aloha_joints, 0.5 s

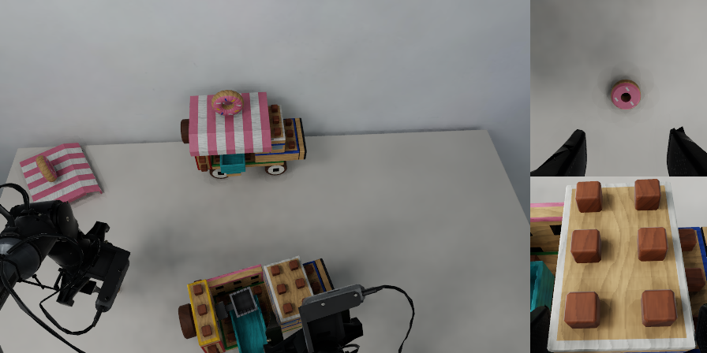R joints 88 81 -39 -62 56 114, 172 -47 141, 71 18 -68, 23 -97 -2, 78. L joints 4 91 -54 -3 57 111, 271 307 82, 0 0 -100, -96 28 0, 44. Camera 14 15 800, 54 -3 -84, -5 -100 0
[0.075, 1.596, -0.949, -0.053, 0.987, 1.932, 0.44, 1.532, 1.414, -0.683, -1.082, 0.969, 1.991, 0.79]

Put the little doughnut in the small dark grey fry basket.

[0.075, 1.596, -0.949, -0.053, 0.987, 1.932, 0.44, 1.552, 1.411, -0.697, -1.074, 1.000, 1.982, 0.80]
